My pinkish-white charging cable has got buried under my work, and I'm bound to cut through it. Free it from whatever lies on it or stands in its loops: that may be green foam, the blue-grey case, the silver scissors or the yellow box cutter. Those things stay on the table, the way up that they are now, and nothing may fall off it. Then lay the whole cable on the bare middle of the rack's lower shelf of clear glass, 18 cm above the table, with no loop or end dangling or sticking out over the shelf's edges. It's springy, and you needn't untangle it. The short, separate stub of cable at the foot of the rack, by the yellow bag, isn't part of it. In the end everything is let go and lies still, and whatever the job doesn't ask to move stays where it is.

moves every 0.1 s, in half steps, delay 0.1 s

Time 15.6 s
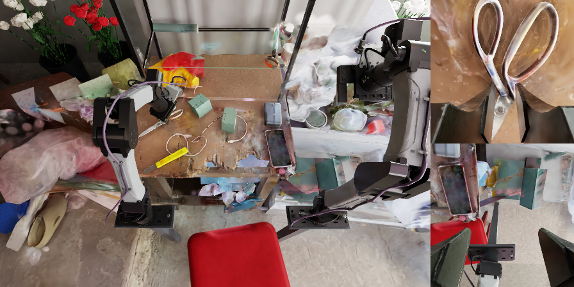C562 R598644356502588547600499499087 L443715391512595529583506445025

L485500537517494507490
L487500537516494505490
L487500537516494505490
L487500537516494505490
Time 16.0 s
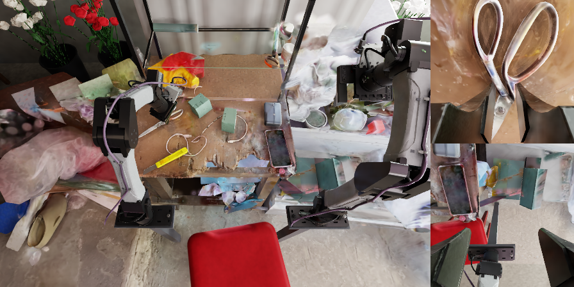C562 R598644356502588547600499499087 L443716391512595530583507445025

L486500533514494505490
L490498527512496503490
L490498527512498503490
L492498527512498503490
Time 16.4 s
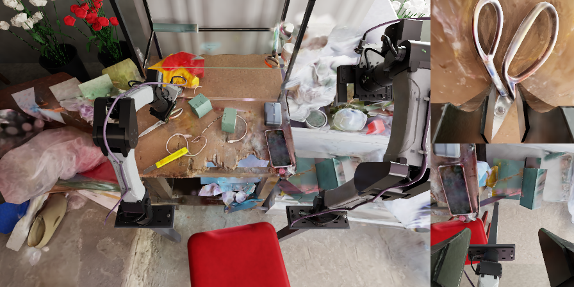C562 R598644356502588547600499499087 L442716392511594531584508446025

L492498525512498503490
R475512508502502500486 L492498525512498503525
R447524516504504500486 L493500519510498503525
R425532522506504500491 L497500510504500502523
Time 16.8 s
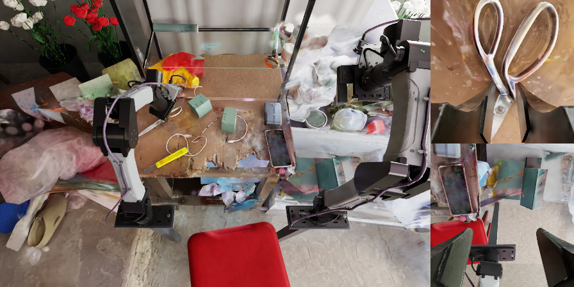C562 R597645357501589546600499499078 L441715395509593536585512448037

R447512516512508499500 L508504497
R455502517518514499500 L512504493
R451504520520516498500 L511504491
R434514523518514497500 L507504491
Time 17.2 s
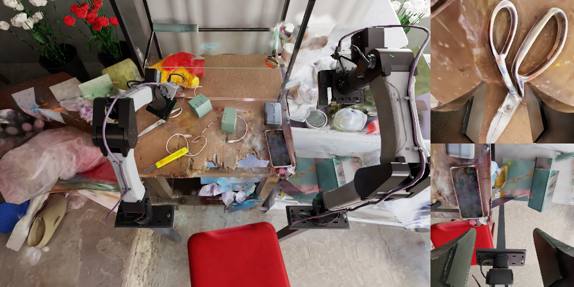C562 R586652360500589546600500500074 L440715397508592538585514450049

R451506520514512499500 L503504492
R456506523516516499500 L501476484
R452510526516518499500 L498448476
R436522527514516499500 L496420470
